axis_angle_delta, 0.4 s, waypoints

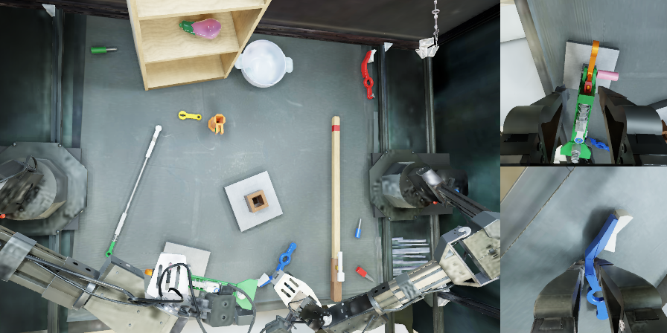R -233 -93 16, 19 21 -96, 65 71 28, 8. L -191 193 180, -9 -7 -99, 99 -13 -8, 31. Camera -4 200 850, 6 -26 -96, -1 -97 26

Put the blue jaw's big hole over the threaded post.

right position: 0.1 -0.3 3.5; rotation: -0.41 0.43 -0.80 0.1; gripper: 0.0
left position: -1.0 -5.0 5.1; rotation: -0.56 0.60 0.57 36.1; gripper: 3.2
